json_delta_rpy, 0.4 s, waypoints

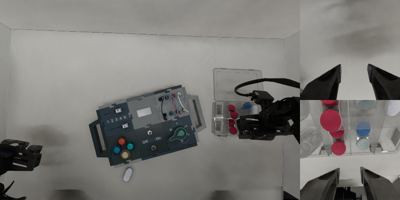R 309 -343 83, -50 3 -86, -9 -100 2, 34. L 280 379 113, 0 1 -100, 26 97 1, 39. Camera 420 9 631, 3 -2 -100, 1 -100 2

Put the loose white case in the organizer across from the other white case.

{"right": {"position": {"x": -95.9, "y": 140.3, "z": 5.1}, "rotation": {"roll": -2.8, "pitch": -16.7, "yaw": -4.6}, "grip": 0.68}, "left": {"position": {"x": -0.1, "y": -0.1, "z": -0.1}, "grip": 0.58}}
